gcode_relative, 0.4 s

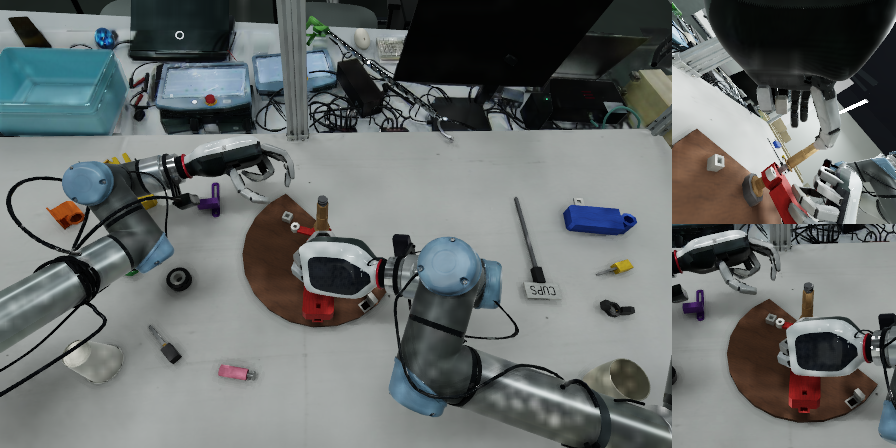R 530 -57 101, 39 0 -92, 8 100 3, 63, tips -29 98 197, -28 176 197, -52 159 185, -19 106 114, -62 116 85. L 655 39 204, -72 -65 24, -69 71 -15, 61, tips -66 -92 182, -64 -172 185, -84 -159 173, -37 -102 119, -79 -117 77. Camera 186 -29 844, 50 -7 -86, -6 -100 5

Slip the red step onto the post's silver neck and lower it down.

T1 G91 G1 X-0.3 Y-0.7 Z-3.6 A0.0 B-0.2 C0.5 S17.1
T2 G91 G1 X0.0 Y0.0 Z0.0 A0.0 B0.0 C0.0 S59.8
